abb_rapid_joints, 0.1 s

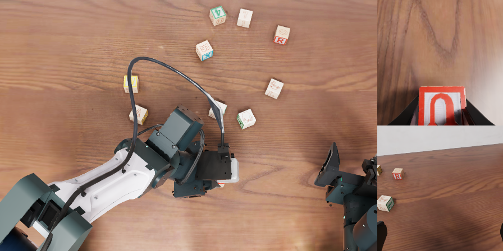R joints 0 0 7 -23 12 5, 221 -285 161, 94 -21 -26, -22 -98 -2, 95. L joints -39 95 42 -11 32 42, 203 -32 47, -4 -64 -76, -100 1 4, 29. Camera 26 37 894, 32 -2 -95, 0 -100 2
T_ROB_R: MoveAbsJ [0.3,0.0,7.3,-23.3,11.5,4.5], vmax, fine, tool0;
T_ROB_R: g_MoveTo 95.0;
T_ROB_L: MoveAbsJ [-39.4,94.7,42.5,-11.2,31.7,42.4], vmax, fine, tool0;
T_ROB_L: g_MoveTo 29.1;

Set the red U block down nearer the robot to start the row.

T_ROB_L: MoveAbsJ [-39.6,94.9,42.4,-10.4,29.9,42.0], vmax, fine, tool0;
T_ROB_L: g_MoveTo 8.2;
